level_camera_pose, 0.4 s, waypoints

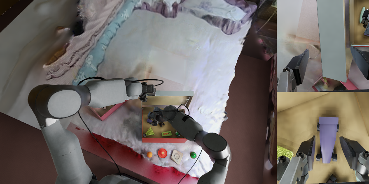R 100 1265 375, -29 95 12, 38 0 93, 41. L 50 944 463, 25 89 37, -2 39 -92, 65. Camera 1289, 0 90 44, 100 0 0
R525816344471595512538500593041 L513736366525589537498539408065

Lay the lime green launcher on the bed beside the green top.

R532803339473596505524501597048 L513736366525589538498540408064
